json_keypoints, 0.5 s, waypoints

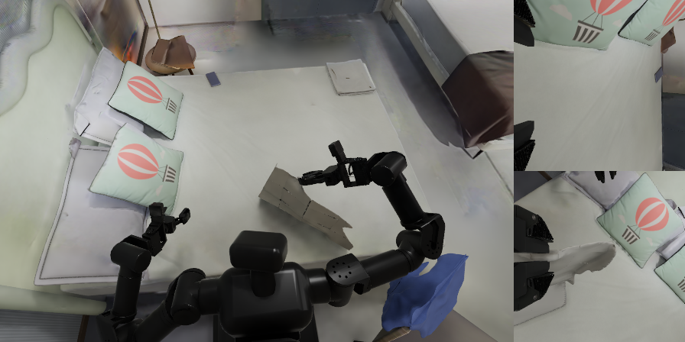R 427 -203 419, 30 72 -63, 66 -63 -41, 9. L 408 358 279, 81 -15 -57, -16 -99 3, 82. Camera -92 15 1394, 51 -3 -86, -8 -100 -2
{"right": {"points": [390.8, -289.4, 494.1, 416.9, -193.8, 424.8, 436.2, -212.4, 412.7]}, "left": {"points": [311.3, 375.2, 347.5, 400.1, 307.2, 280.3, 416.1, 408.3, 277.1]}}

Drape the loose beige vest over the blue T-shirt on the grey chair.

{"right": {"points": [360.6, -348.4, 518.5, 400.4, -257.5, 450.3, 411.7, -271.3, 441.4]}, "left": {"points": [311.3, 375.2, 347.5, 399.9, 307.0, 280.2, 416.0, 408.1, 276.9]}}
